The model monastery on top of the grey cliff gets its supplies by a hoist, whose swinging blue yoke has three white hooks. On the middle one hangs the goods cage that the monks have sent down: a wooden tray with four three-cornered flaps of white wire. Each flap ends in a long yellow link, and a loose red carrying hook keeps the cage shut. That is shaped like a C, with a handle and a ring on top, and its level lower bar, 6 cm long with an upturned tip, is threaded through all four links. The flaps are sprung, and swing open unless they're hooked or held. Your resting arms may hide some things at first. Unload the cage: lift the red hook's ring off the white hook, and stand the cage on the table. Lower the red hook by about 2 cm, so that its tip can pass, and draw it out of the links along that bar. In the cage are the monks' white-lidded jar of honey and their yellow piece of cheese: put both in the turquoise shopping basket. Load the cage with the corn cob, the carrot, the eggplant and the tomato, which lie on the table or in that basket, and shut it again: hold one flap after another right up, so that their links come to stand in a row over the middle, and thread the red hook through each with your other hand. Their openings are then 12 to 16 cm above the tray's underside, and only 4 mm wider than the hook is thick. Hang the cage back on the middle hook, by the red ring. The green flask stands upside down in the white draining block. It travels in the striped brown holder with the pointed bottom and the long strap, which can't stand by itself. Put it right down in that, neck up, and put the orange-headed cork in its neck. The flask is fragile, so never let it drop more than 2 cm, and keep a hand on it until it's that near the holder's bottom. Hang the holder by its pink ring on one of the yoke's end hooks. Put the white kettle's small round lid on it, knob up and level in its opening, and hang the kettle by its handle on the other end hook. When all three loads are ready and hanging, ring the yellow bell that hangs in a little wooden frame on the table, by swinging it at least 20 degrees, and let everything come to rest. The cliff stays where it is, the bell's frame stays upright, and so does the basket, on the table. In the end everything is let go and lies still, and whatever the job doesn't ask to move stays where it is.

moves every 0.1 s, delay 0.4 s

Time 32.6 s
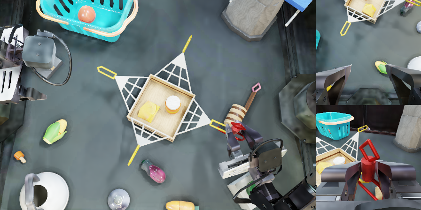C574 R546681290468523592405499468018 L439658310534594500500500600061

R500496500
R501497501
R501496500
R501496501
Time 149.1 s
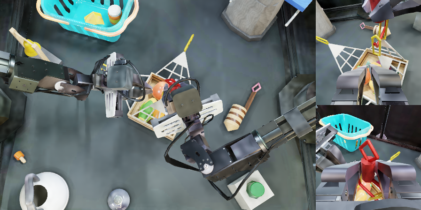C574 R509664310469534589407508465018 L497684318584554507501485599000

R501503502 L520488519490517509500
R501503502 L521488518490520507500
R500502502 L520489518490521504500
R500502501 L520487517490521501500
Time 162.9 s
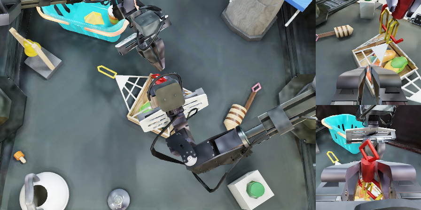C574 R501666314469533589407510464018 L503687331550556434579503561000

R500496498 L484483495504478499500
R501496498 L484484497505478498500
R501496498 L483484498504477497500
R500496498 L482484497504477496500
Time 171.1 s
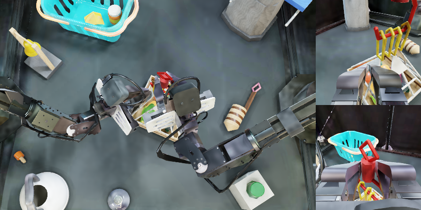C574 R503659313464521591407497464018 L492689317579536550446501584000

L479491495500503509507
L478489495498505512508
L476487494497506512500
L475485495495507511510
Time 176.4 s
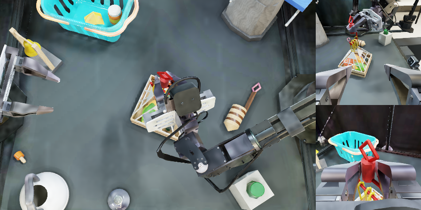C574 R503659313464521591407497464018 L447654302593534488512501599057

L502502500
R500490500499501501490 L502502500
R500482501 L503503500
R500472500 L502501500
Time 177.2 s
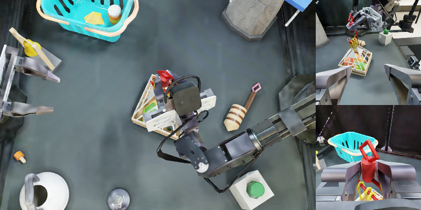C574 R503655313465521591407498464018 L447654302593534488512500599057

R527495529500508500490 L502502500
R528503528499508499490 L503502500
R529504528499508499490 L503501500
R529505528500508499490 L503501501
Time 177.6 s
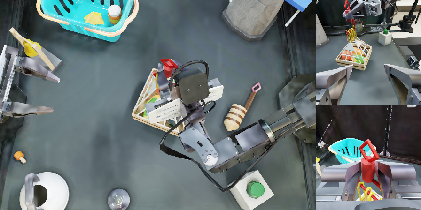C574 R507645316466521592406496466018 L447654301593534488513501599057

R526503525500507500490 L502502501
R527504527500506500490 L502502500
R527504527500506500490 L503501500
R525504526500506500490 L503501501
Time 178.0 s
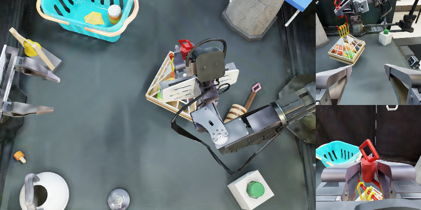C574 R516645326475522594403497475018 L447654301593534488513501599057

R520504521500505500490 L502502500
R516504517500504500490 L502502500
R513504514500503499490 L502502500
R510504512 L503503500
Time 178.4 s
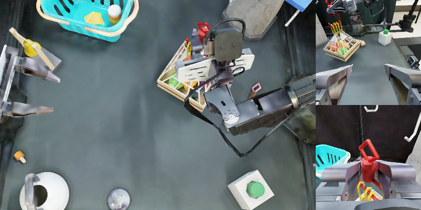C574 R526646336482522596402496483018 L447654301593534488513500599057

R508504510500502500490 L503501500
R506504508 L502501500
R505504507500502499490
R505504506
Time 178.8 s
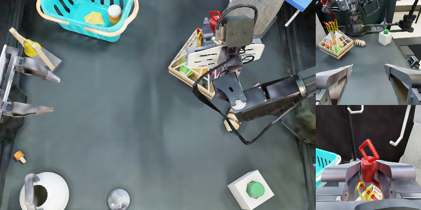C574 R531646341486522597401496487018 L447654302593534488513500599057

R503504505
R500502502 L502501500
R496502499502500499490
R496503498
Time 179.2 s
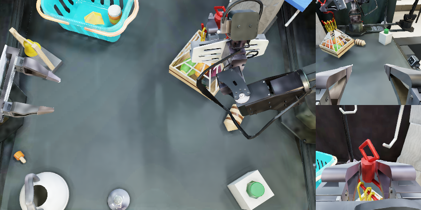C574 R533646343488522597401496489018 L447654302593534488512500599057

R496502499
R497504499
R497504499
R496504499
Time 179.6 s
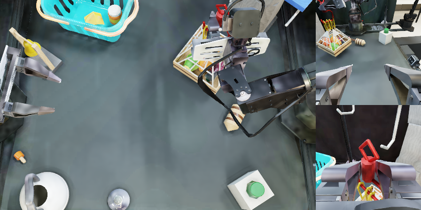C574 R534646344488521597401496489018 L447655301593535488512500599057

R497504498
R497504499
R496504499
R496504498
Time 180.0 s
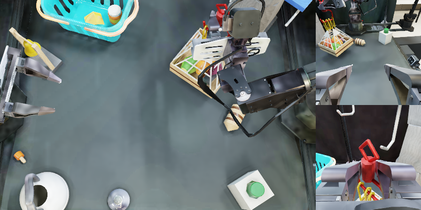C574 R534646344488521597401496489018 L447655301593535488512501599057

R496504498
R497504499
R497504499
R497504499
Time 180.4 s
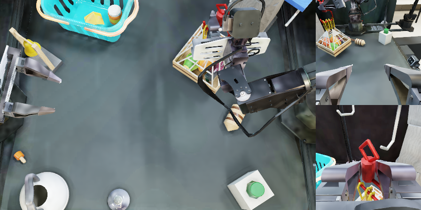C574 R534646344488521597401496489018 L447654301593535488512501599057

R497504499
R496504498
R497503499
R497503499
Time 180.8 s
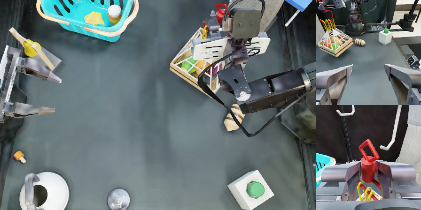C574 R534646344488521597401496489018 L447654301593535488513501599057

R497502499
R497503499
R497503499
R498503499
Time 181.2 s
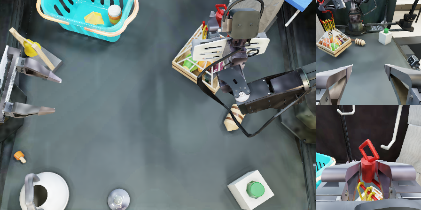C574 R533646344488521597401496489018 L447654301593535488513500599057

R497503499
R498502499
hold
hold
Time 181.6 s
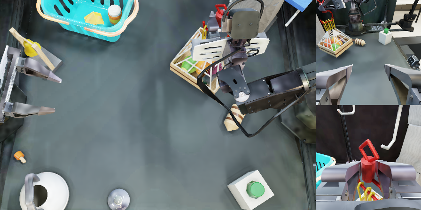C574 R533646344489521597401496489018 L447654301593535488513500599057

R499501499
R498501499
hold
R498501499
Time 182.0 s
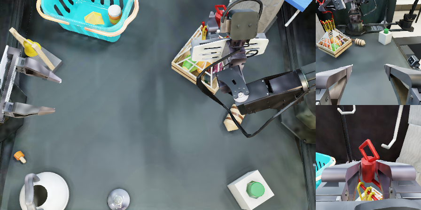C574 R533646344489521597401496489018 L447654301593535488513500599057

hold
hold
hold
hold
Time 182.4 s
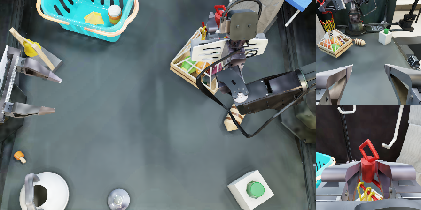C574 R533646344489521597401497489018 L447654301593535488513500599057

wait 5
R502502503499503499490
R505505506499506498490
R509503509499507499490
R511501511499507499490
R512499512500504500490
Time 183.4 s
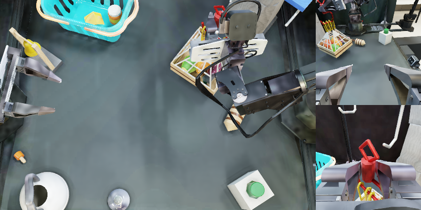C574 R533647344489521597401497489018 L447654301593534488512500599057

R513499514
R514500514501500500490
R514503513
R513505512
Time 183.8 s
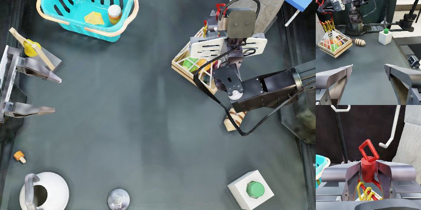C574 R535647346495521598400498495018 L447654301593534488512500599057

R513505512
R513506511500501500490
R512507510
R508508507
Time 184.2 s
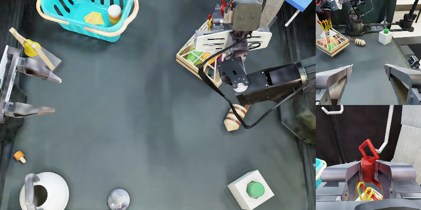C574 R538648350494520598400498495018 L447654301593534488512500599057

R506509505
R505510503500500498490
R504510503
R504507502
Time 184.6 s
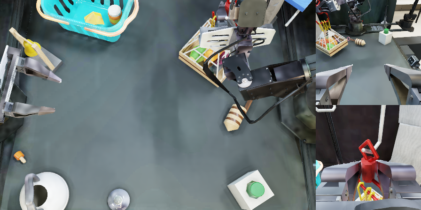C574 R540649353494520598400497495018 L447654301593534488512500599057

R504503500499501499490
R505502500
R504502501
R504501501
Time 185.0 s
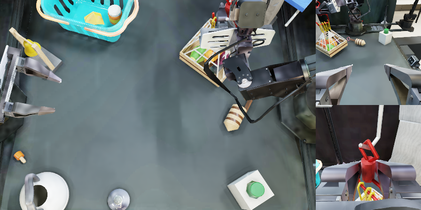C574 R540651353494520598400497494018 L447654301593534488512500599057

R504502501
R504501501
R504501501
R504502502
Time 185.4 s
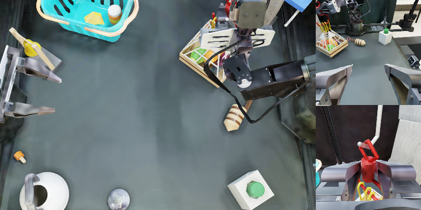C574 R540651353494521598400497495018 L447654301593534488512500599057

R504502501
R504501501
R503502501
R504501501
R504501501
R504501501
R504501501500501500532
R504501501500501500532
R504502501499501500526
R503502501499501499507
R503503501
R504502501
R503502501
R503502501
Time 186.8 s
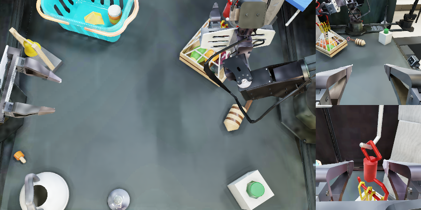C574 R540651353495520598400497495049 L447654301593534488512500599057

R503502501
R503503501
R503503501
R503503501
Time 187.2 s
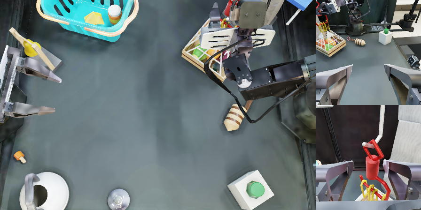C574 R540651353495520598400497495049 L447654301593534488512500599057

R503503501
R503502501
R503503501
R503502500
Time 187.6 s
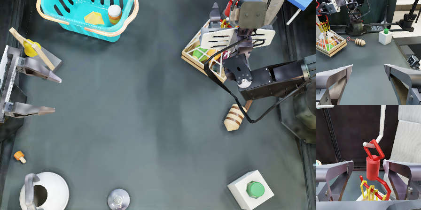C574 R540651353495520598400497495049 L447654301593534488512500599057

R502502500
R503502501
R503501501
R503501501
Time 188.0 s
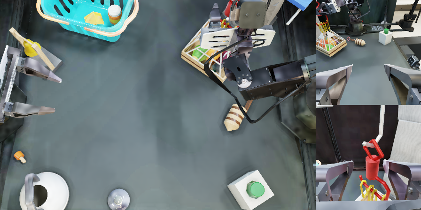C574 R541651353495520598400497495049 L447654301593534488512500599057

R502502500
R502502500
R503502501
R502501501
R502501501
R502499486
R502497471
R500496463498500499500
R501497459498497499500
R503498458497496498500
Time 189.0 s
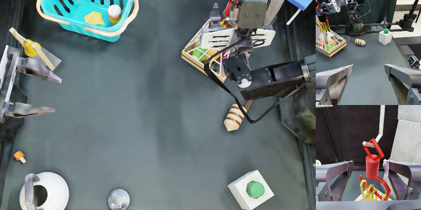C574 R541651352496521598400497497049 L447654301593534488512500599057

R503499469498496498500
R503503473491493499500
R504506474484491500500
R505510468481488499500
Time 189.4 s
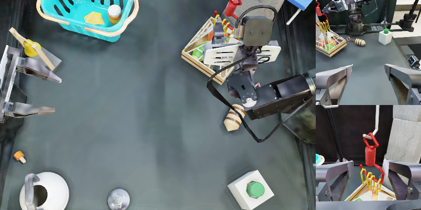C574 R542649339494522597400498495049 L447654301593534488512500599057

R506514463481486497500
R506515461481485496500
R506515460481485495500
R506515460482486494500
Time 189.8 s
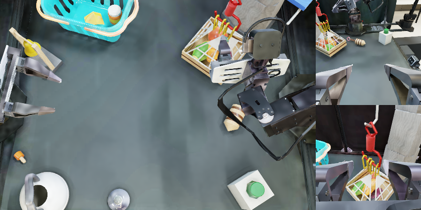C574 R543651330486536592401497486049 L447654301593534488512500599057

R506516459482486494500
R507515457482486493500
R507515457482486493500
R507515456482486492500
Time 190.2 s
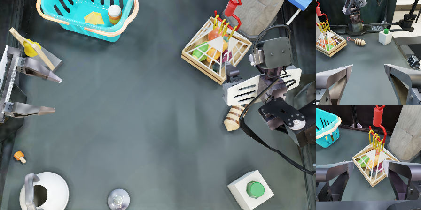C574 R546655317474556578405497470049 L447654301593534488512500599057

R507515456482487491500
R505510468488491494500
R505512469489492493500
R505516465489492491500
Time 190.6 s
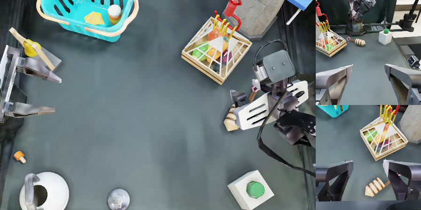C574 R549660303468574560410498456049 L447654301593534488512500599057

R505515467490492491500
R506514464489492491500
R507514461487492491500
R506512466489493492500
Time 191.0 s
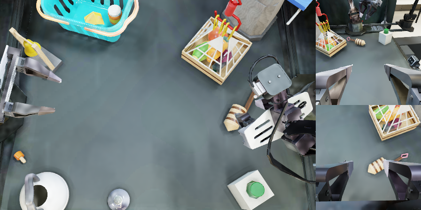C574 R551664292470584545415498448049 L447654301593534488512500599057

R507512465489493492500
R508514461487493490500
R507512463489493492500
R508512463488494491505
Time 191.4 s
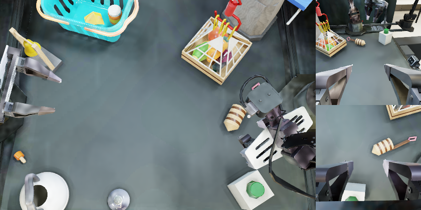C574 R553669281476592532419500441049 L447654301593534488512500599057

R509513459487493490505
R508512462488494491500
R506512467487495490500
R504512470485496488500
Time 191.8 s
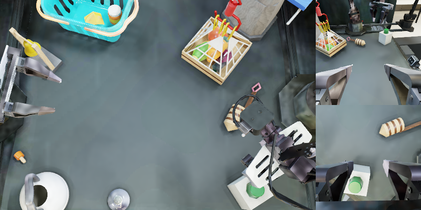C574 R555673270484597519424500435051 L447654301593534488512500599057

R504517477489498492500
R503520485495501496500
R506521489
R509520492
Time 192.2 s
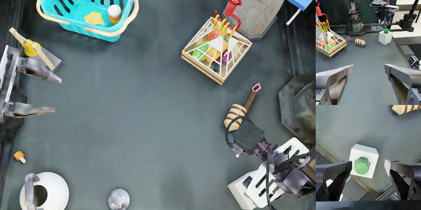C574 R558677259497600503429500430053 L447654301593534488512500599057

R509517493
R508515494
R508514494500499497500
R508512495
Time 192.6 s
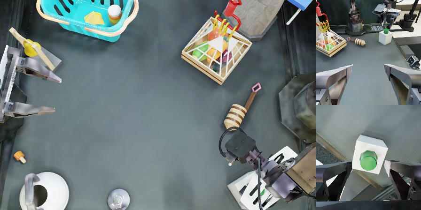C574 R558683255499600499428499431053 L447654301593534488512500599057

R505507498500499499500
R502501499
hold
R503500499
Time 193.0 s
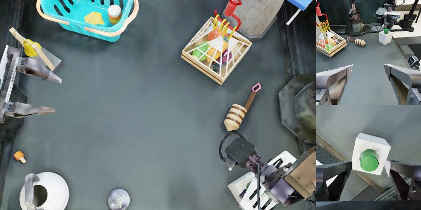C574 R558686254500600500428500430053 L447654301593534488512500599057

R503500498
R502500498
R502500498
R503500498
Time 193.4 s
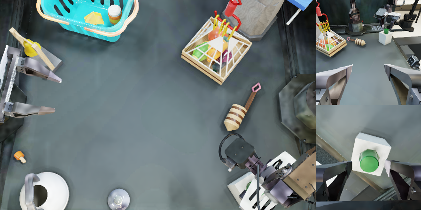C574 R558686254499600500428500430053 L447654301593534488512500599057

R502500498
R502500498
R502500498
R502500498
R502500497
R502500498
R502500498
R503508498
R505515498
R506519498
R507516499
R506514499
R506513499
R506513499
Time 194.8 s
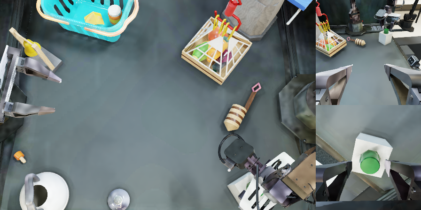C574 R558689254499600499429499430053 L447654301593534488512500599057

R505512499
R505509499
R506507499
R506505499500500499460
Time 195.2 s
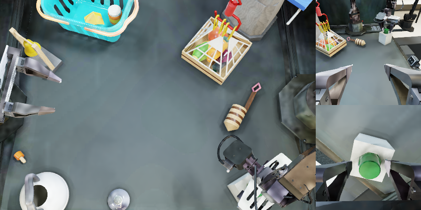C574 R559692254499600499429499430053 L447654301593534488512500599057

R506505499500500499460
R505504499500500499460
R505504499500500498467
R506504499500500498467
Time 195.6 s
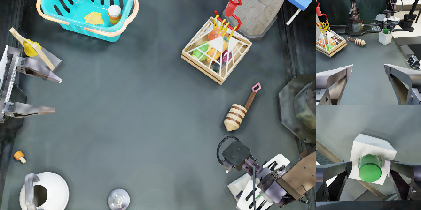C574 R558694254499600499429499430041 L447654301593534488512500599057

R506504499500500498467
R503501499
R502499499500500499490
R501498498
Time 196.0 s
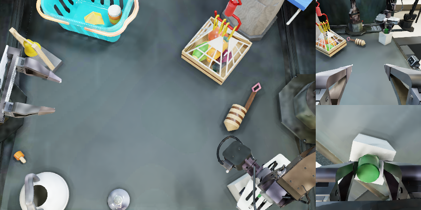C574 R559694254499600500429499430034 L447654301593534488512500599057

R501499498
R501499498
R501499497
hold
R501500498
R501500498
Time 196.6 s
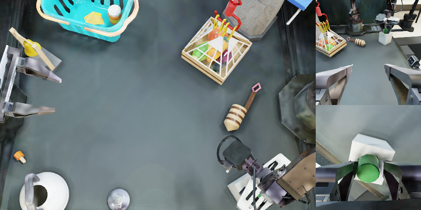C574 R559693254499600500429500430034 L447654301593534488512500599057

R501500498
R501500497
R501500498
R501500498
R501500498
R501500497
R500488496498500500490 L503502499508504498500
R499477496497500501490 L507503497515507496500
R500467496 L509504497519507495500
R500461497 L510505497520507495500
R501459498 L509504496520508495500
R501457498 L508504495519508495500
R501468498 L505504496513506497500
R500466499 L504504497511505497500
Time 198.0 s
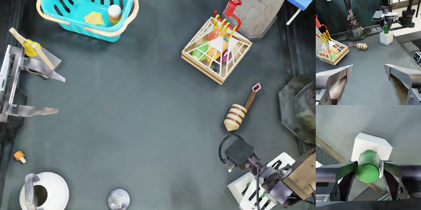C574 R559685254499600500429499430034 L451653301594531488519479596057

R499462499 L505504498512504497500
R499459500 L506503499512504497500
R496472504497499505490 L509501499515504496500
R492483508496498510490 L512497499517505494500
